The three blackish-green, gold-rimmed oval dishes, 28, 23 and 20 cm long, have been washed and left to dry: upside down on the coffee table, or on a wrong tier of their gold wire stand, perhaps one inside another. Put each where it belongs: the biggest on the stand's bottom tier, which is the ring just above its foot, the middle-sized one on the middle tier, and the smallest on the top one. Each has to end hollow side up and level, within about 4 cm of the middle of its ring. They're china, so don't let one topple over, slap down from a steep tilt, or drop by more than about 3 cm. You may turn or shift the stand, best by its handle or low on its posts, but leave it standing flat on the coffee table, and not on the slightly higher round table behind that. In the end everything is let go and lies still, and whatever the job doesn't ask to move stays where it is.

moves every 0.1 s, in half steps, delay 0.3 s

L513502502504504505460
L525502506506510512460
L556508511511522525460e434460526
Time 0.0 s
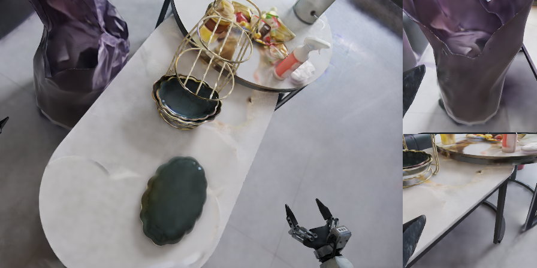C559 R637675298479529593598498522102e611673150 L446675333541526587591497458102e408686183

L580510516517530535460e414448546
L595518515518534540460
L597518519519536541466
L597512519521536543482
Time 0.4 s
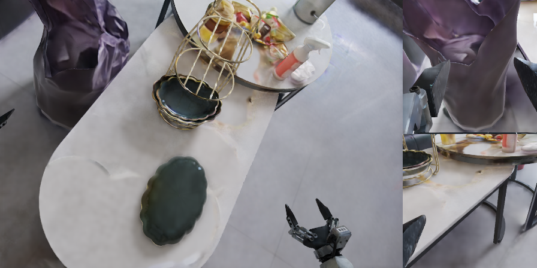C559 R637675298479529593598498522102e611673150 L456675336548526584583517447048e400681189

L595512520522536544493
L595510520522536544500
L589510521520536544500
L586508521520536544500
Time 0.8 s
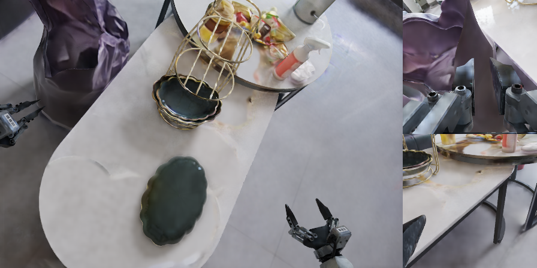C559 R637675298479529593598498522102e611673150 L475678339559531574557549434014e386671207

L583508522521536545500
L583510522522536544500
L584506527521536543500
L588504532519536541500
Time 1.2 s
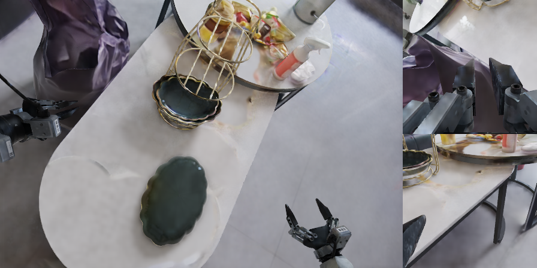C559 R637675298479529593598498522102e611673150 L495681344565543562515574434014e381662236

L588500535522538541500
L589502538519538541500
L587504544518536543500
L587502547518536540500
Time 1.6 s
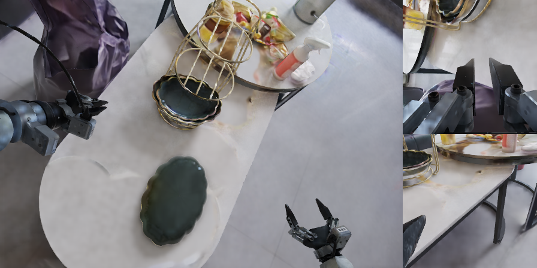C559 R637675298479529593598498522102e611673150 L510683349566554553478581445014e390665257

L583504546516536539500
L566504541514530532500
L554504535511522528500
L533506526507514520500
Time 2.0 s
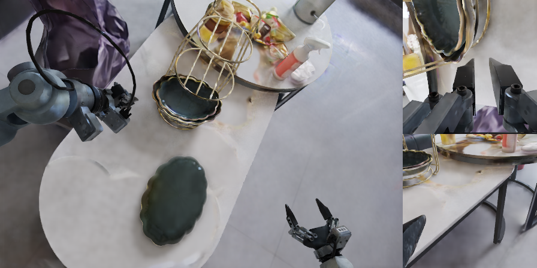C559 R637675298479529593598498522102e611673150 L529685357560568543440573469014e409665281

L524502515505510511500
L506502509501504506500
hold
hold
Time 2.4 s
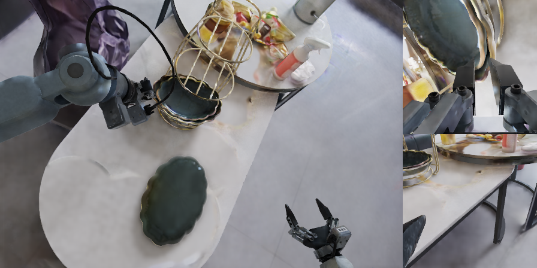C559 R637675298479529593598498522102e611673150 L535686361556573540429567479014e419662290

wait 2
L502504501503502500500
L502506507504506501500
L503514512506512502500
L502518521509516502500
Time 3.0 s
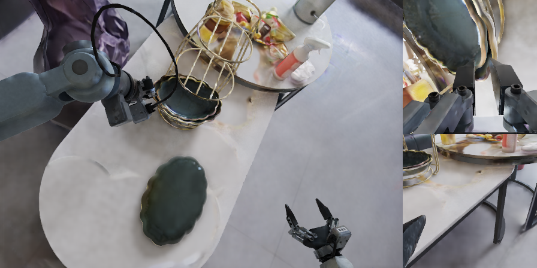C559 R637675298479529593598498522102e611673150 L536686362556572540428566481014e420661291

L503520522509514502500
L503524522507512500500
L508524516504506501500
L512524511
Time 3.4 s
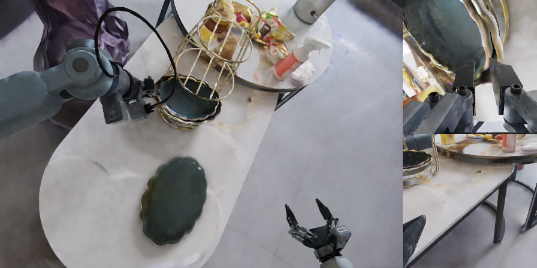C559 R637675298479529593598498522102e611673150 L537688365560570538426567493014e420662291

L520520507
L517518510
L513518509
L511516508
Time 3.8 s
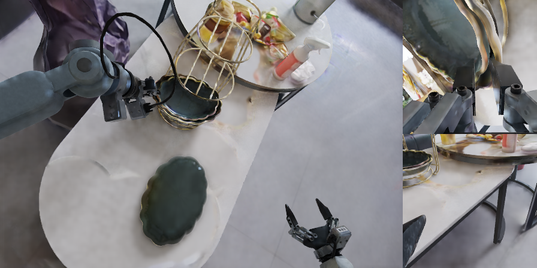C559 R637675298479529593598498522102e611673150 L540692367560570538425566495014e422662291

L508512506
L506510502
L503510500
L501508498
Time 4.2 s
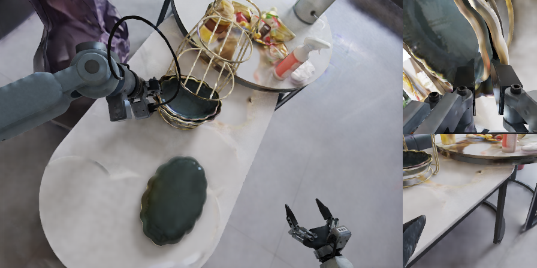C559 R637675298479529593598498522102e611673150 L542694369560570539426567495014e424663292

L501508498
L501508498
L500508497
L498508499
L498508499
L498506499
L498508499499502502486
L500508500499502502487
L503506500500500500493
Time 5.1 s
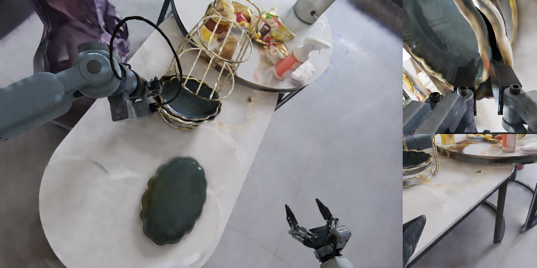C559 R637675298479529593598498522102e611673150 L543694369560570539426567495013e425664292

L504504501
L503498500
L501494498
L500482500
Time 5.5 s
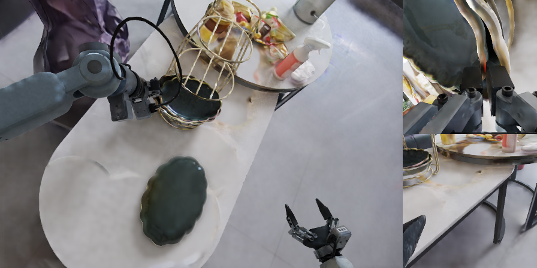C559 R637675298479529593598498522102e611673150 L543695370560570538425566496005e425664292

L500470500
L502458501
L506446502
L508440503
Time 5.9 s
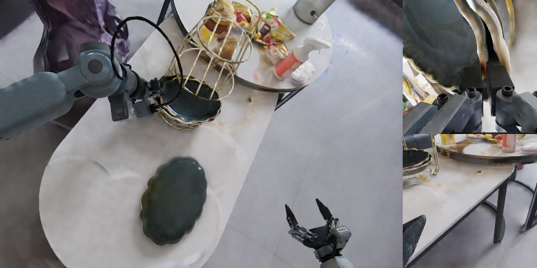C559 R637675298479529593598498522102e611673150 L542695369559572537424565494005e425663292

L506442505
L506448505
L506454505
L505462504
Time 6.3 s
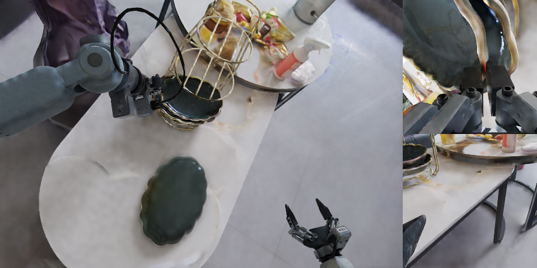C559 R637675298479529593598498522102e611673150 L542689368559572537424565494005e426661293

L505468504
L504472505
L504476505
L504478505
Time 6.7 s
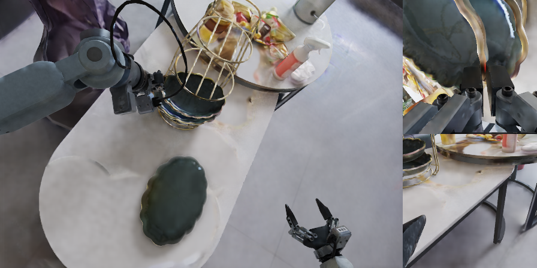C559 R637675298479529593598498522102e611673150 L542686368559572537424565495005e426660294

L504478505
L504478505
L505482504
L504490501
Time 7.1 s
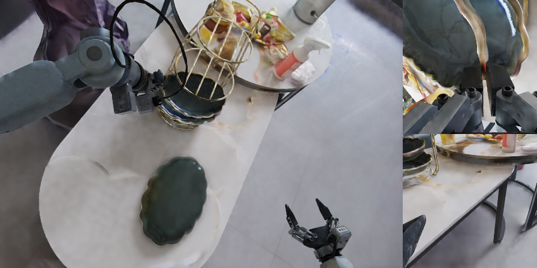C559 R637675298479529593598498522102e611673150 L542685369559572537424565495005e426660294

L503496500
hold
hold
hold
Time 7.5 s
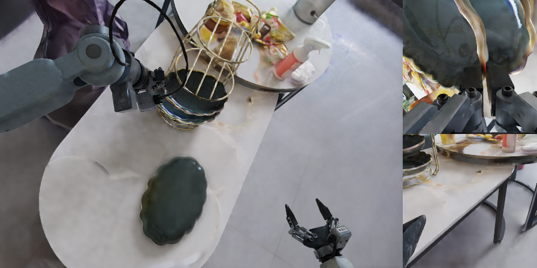C559 R637675298479529593598498522102e611673150 L542683369560571538425566495005e426659295

hold
L497498490
L493498480
L480500453
L469500435
L468490409496512509496
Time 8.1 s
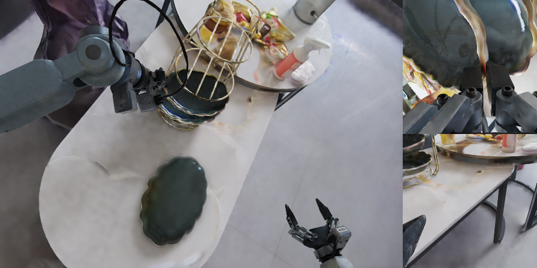C559 R637675298479529593598498522102e611673150 L542682366560570538426567495005e423660293

L467480396492522514496
L466456401493528517496
L464444404493530520496e469424515
L474416444498520509496e468412516
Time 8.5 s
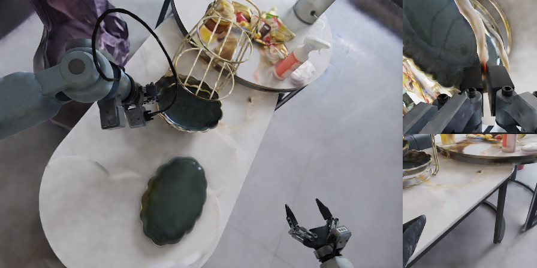C559 R637675298479529593598498522102e611673150 L535680347559576528421561499005e417656291

L475402479503510500496
L482386511504498491496
L489374529505492484496
L490366537505488479496e477434501
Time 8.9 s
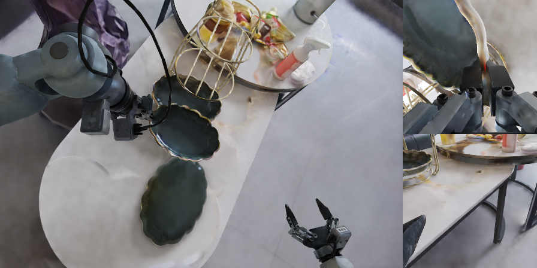C559 R637675298479529593598498522102e611673150 L531665335559579518419558508005e413646293

L488368536505488479496e474430495
L493380554499488494496
L502396568492490507496
L516424589489490512496
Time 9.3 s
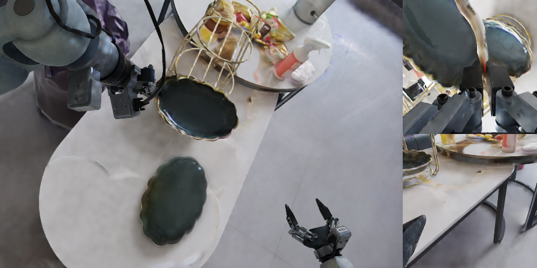C559 R637675298479529593598498522102e611673150 L530636341567570524427568505005e414632296

L519450599488492516496e582396533
L522488595491494513496e563416519
L516504593498494506496
L515516581
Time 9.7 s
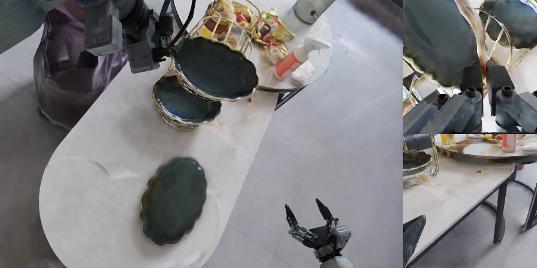C559 R637675298479529593598498522102e611673150 L534623354562576521423563498005e423620301

L518516570
L514510555e527462500
L508508546e515456496
L499508539
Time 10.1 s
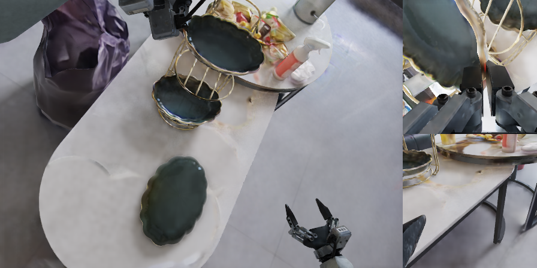C559 R637675298479529593598498522102e611673150 L540624370560577521421562497005e434610304

L500512530
L500512517
L496514512e493478492
L495516506e489474492
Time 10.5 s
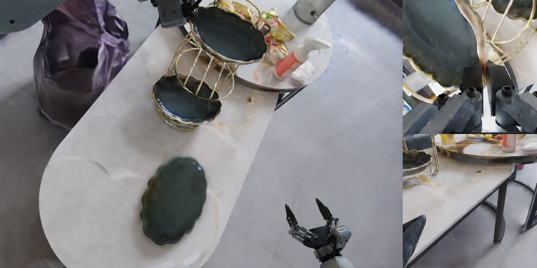C559 R637675298479529593598498522102e611673150 L542625376559577522421562496005e437605304

L487516508
L490510507
L492510504
L492510504e495488496
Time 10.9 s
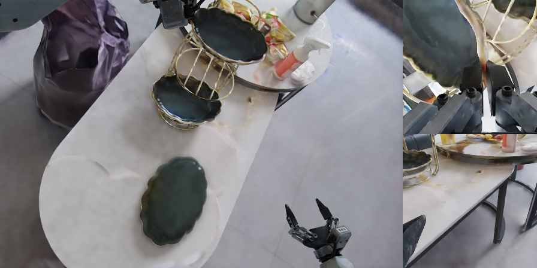C559 R637675298479529593598498522102e611673150 L542627377560577522422562496005e437603304

L492510504e495488496
L491510506
L491508506
L492508504
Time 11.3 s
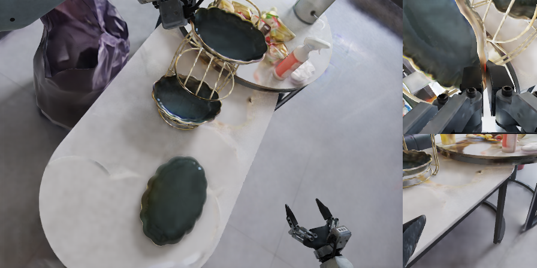C559 R637675298479529593598498522102e611673150 L542627377560577522422562496005e437602303

L493508502
L495506504
L496506502
L497506500
L497506500
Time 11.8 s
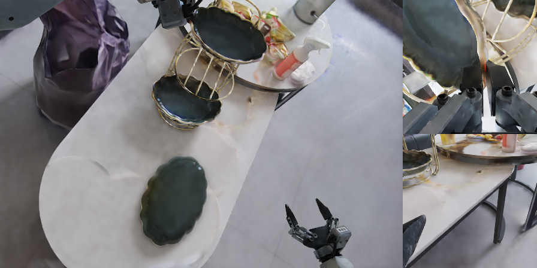C559 R637675298479529593598498522102e611673150 L542627377560577522422562496005e437602303

L497506500
L497504500499500502526
L497504500499500502526
L494494498500500500520
L495482494501500498505
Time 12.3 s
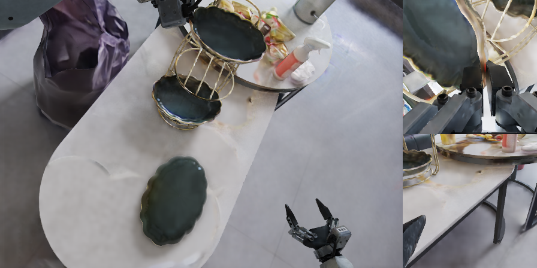C559 R637675298479529593598498522102e611673150 L541628377559577522421562496008e436602303

L478462489e482470487
L469442485e477460481
L460454473499492494500
L463476456497486490500
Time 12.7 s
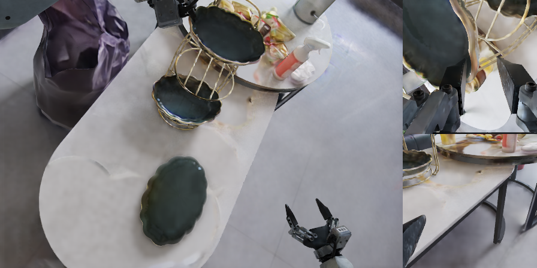C559 R637675298479529593598498522102e611673150 L538625376559578522421561495029e432600301

L475522429492474484500
L490552408489464477500
L508594412490464483500
L526612425491466488500
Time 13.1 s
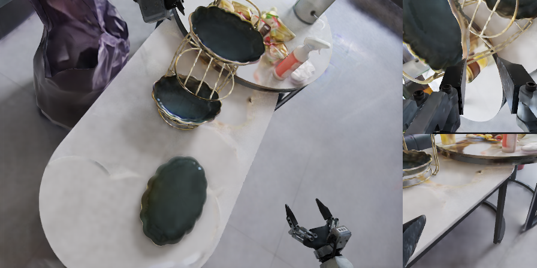C559 R637675298479529593598498522102e611673150 L530622370561574528428567482029e421600297

L542622439490466493500
L544624450491464496500
L549624454489464495500
L552624453488466493500e544562535
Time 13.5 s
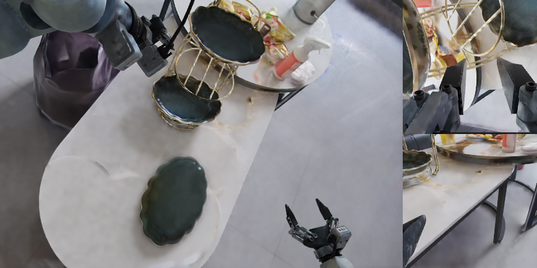C559 R637675298479529593598498522102e611673150 L533642358559570541445572458029e409609293

L554622457483468493500e554508532
L561620458480470490500
L543604475485472497500
L529596494487466498500e613376508
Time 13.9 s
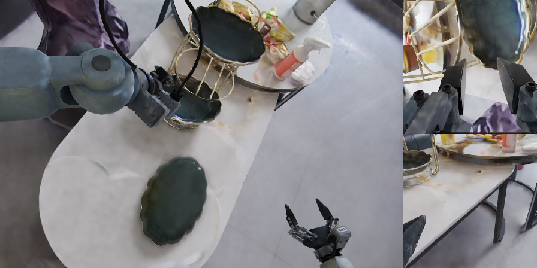C559 R637675298479529593598498522102e611673150 L543667350551571549464569437029e417611297

L514578501490474500500e587434510
L509546504497486500500
L506512505500494500500
L507502498e510492500
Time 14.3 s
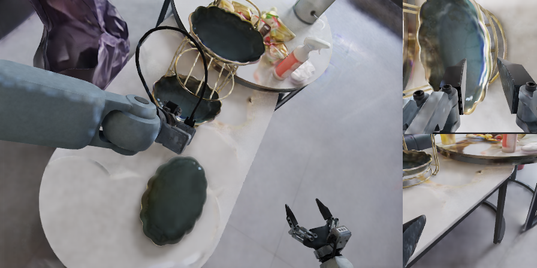C559 R637675298479529593598498522102e611673150 L551686345544575549479562424029e432596300

L504494501
L503494502
L503494502
L506494502
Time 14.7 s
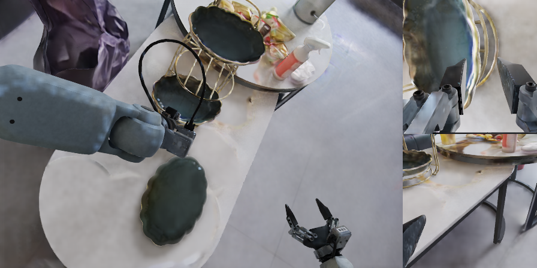C559 R637675298479529593598498522102e611673150 L552688345543575550480562424029e436595301

L504494501
L503496500
hold
hold
hold
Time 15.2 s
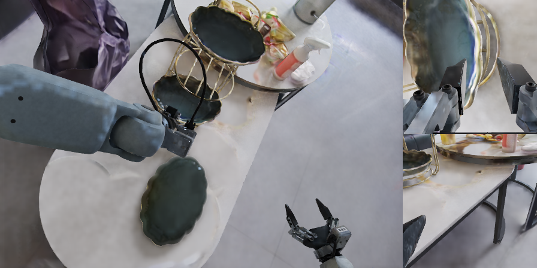C559 R637675298479529593598498522102e611673150 L552688346543575550481562424029e436594300

L505506504
L508514509
L513526517
L515532521e542480501
L512534521e548472498
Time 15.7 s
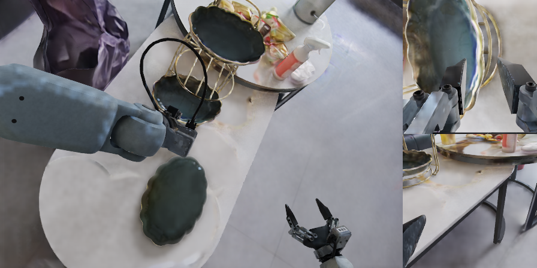C559 R637675298479529593598498522102e611673150 L554689347544575550481562424029e439593301

L507528525
L505524524
L508524516e532490501
L505518511e531480495
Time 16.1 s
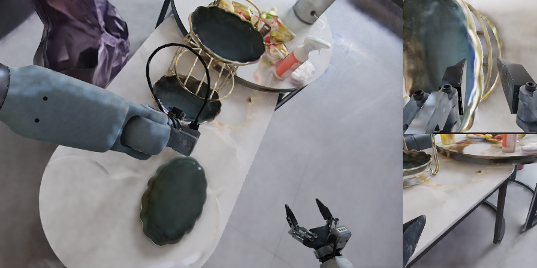C559 R637675298479529593598498522102e611673150 L557694350544575550481562424029e446592301

L497510510
L496504509
L498502503
hold
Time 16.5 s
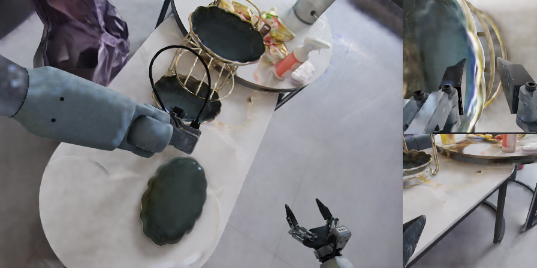C559 R637675298479529593598498522102e611673150 L558697352544575550481562424029e450591301

L497502500
L497502500
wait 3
L500502500501500498470
L502504501501500498470
L500506500500500500481e514488495
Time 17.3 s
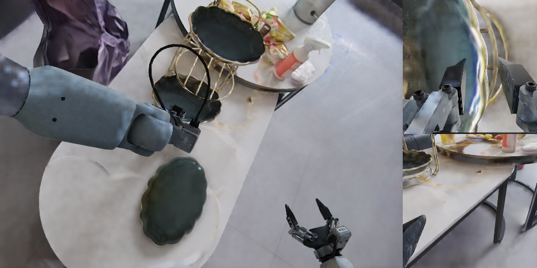C559 R637675298479529593598498522102e611673150 L558697352544575550481562424029e450590301

L502502504e518482493
L500496503
L500492503
L499482502
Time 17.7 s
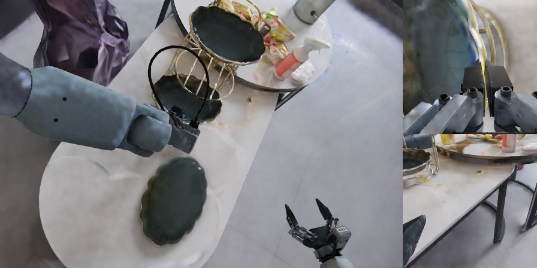C559 R637675298479529593598498522102e611673150 L558697352544575550481562424003e451589301

L500472500
L502468504e502472487
L504470508e505474486
L504480508
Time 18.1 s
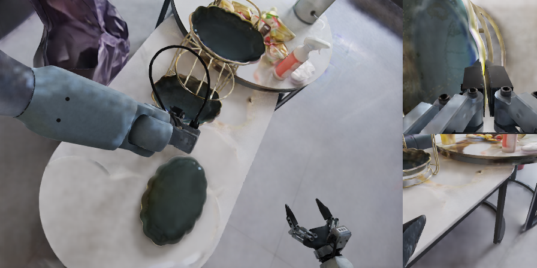C559 R637675298479529593598498522102e611673150 L557697351543576549480561423003e452587300

L504488505
L505490504
L505490504
L505492504
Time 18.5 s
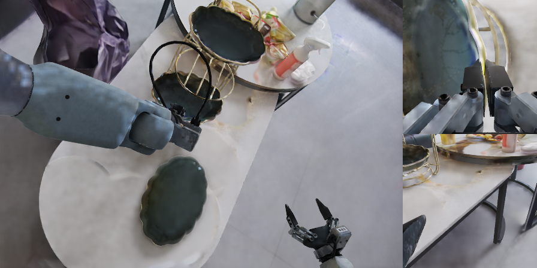C559 R637675298479529593598498522102e611673150 L557694352543576550480561423003e452584299

L505494504
L503494502
L502496501
hold
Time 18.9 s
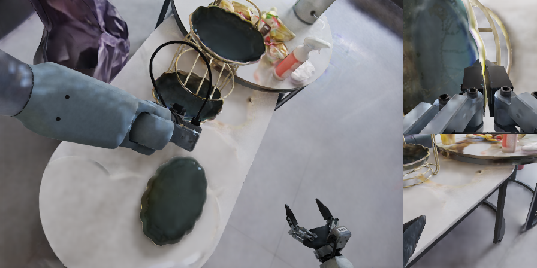C559 R637675298479529593598498522102e611673150 L557693352543575550481562424003e452584298

hold
hold
hold
L495500489
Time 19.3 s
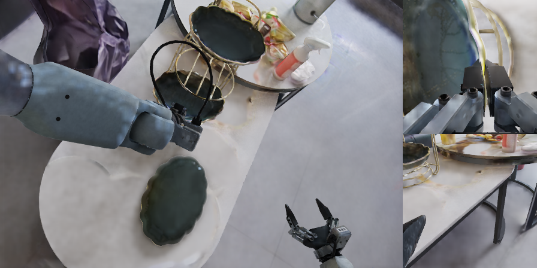C559 R637675298479529593598498522102e611673150 L558693352544575550481562424003e452583298

L493498480
L481498451
L474494431
L468484405498504503497e475458474
L467472394496508505497e477442461
L463454388495510506497
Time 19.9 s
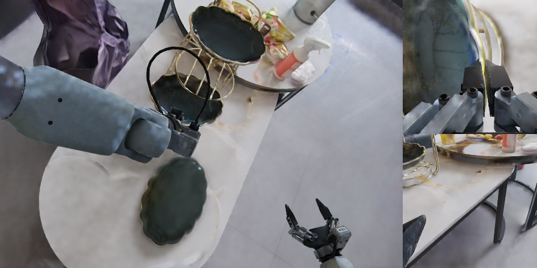C559 R637675298479529593598498522102e611673150 L554691342544575550481562424003e448579295

L458446385494510508497
L467432394499510504497
L471424407503510500497e459426420
L480406460513506489497e450436419
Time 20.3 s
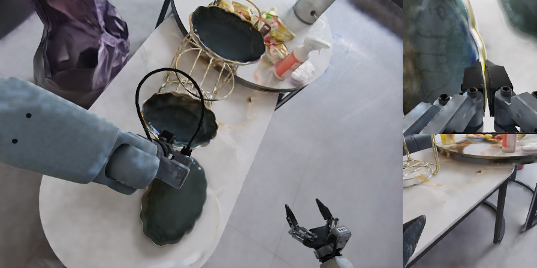C559 R637675298479529593598498522102e611673150 L548684323543578546475559423003e442570288

L486390509523504482497
L502404561508496489497
L517426582487494501497
L530442611480490507497e549472487
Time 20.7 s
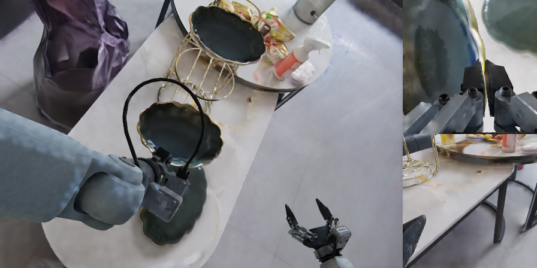C559 R637675298479529593598498522102e611673150 L544663314550571549475567430003e435559275

L536456623478488509497e578478505
L530482614486492505497
L529494606496494499497
L523510584
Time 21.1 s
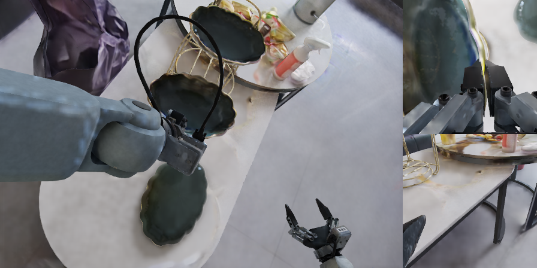C559 R637675298479529593598498522102e611673150 L549655329545580541475555420003e436557273

L524514572
L516510559
L512508548
L507508535
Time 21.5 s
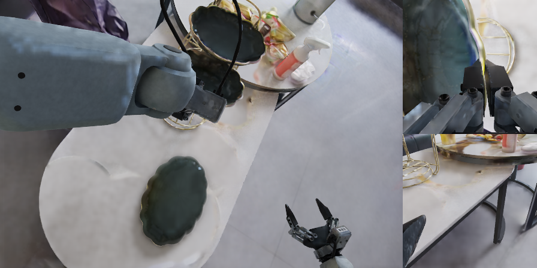C559 R637675298479529593598498522102e611673150 L556655348544580540476554419003e447559279

L506510529e504524525
L501514518e498524523
L502516507
L499512502
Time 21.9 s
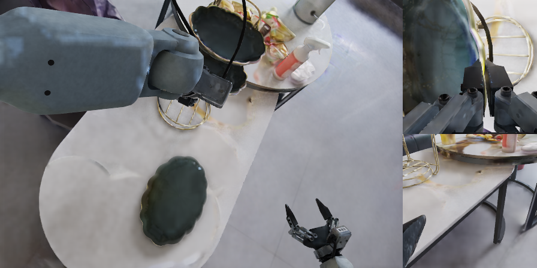C559 R637675298479529593598498522102e611673150 L557657354544580541476554419003e450562282

L498510503
L496510502
L497510500
L496510499
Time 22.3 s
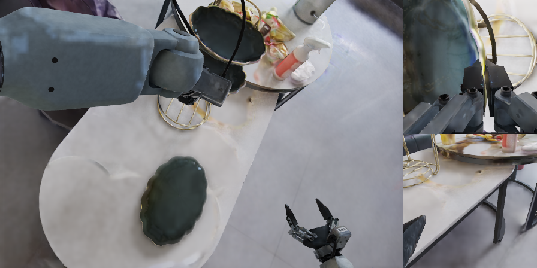C559 R637675298479529593598498522102e611673150 L558658355544580541477554419003e450564284

L496508499
L496508499
L496508499
L496508499
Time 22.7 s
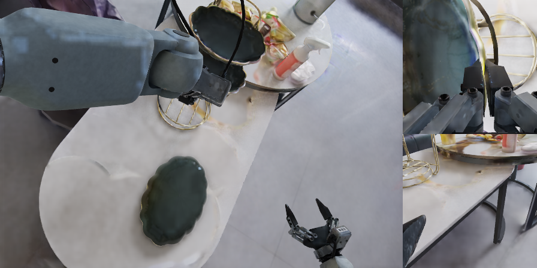C559 R637675298479529593598498522102e611673150 L558659355544580541477554419003e450564285

L496508499
L497506498
L497506498
L497504498
L498504499
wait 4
R487494508498496499486 L500500500500500500523
R473486517500492497486 L498500499500500500523
R440468538498482493490 L495490496500500500519
R417458553496474492500e574450537 L493482492500502500505
R398448561495468489500e589432551 L483462485
